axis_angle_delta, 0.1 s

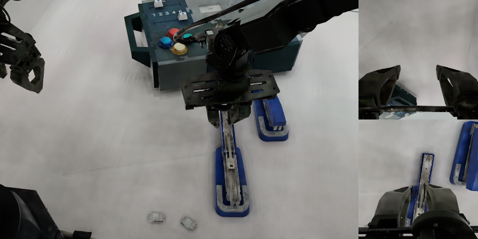R 282 1 64, 11 0 -99, 24 -97 3, 18. L 253 338 163, 18 -5 -98, 33 94 2, 68. Camera -104 37 567, 60 7 -80, 11 -99 0

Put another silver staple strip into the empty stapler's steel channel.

right position: -5.0 1.5 0.9; rotation: -0.03 0.11 0.99 17.6; gripper: 2.3
left position: 0.0 0.0 0.0; rotation: 0.21 0.37 -0.91 0.1
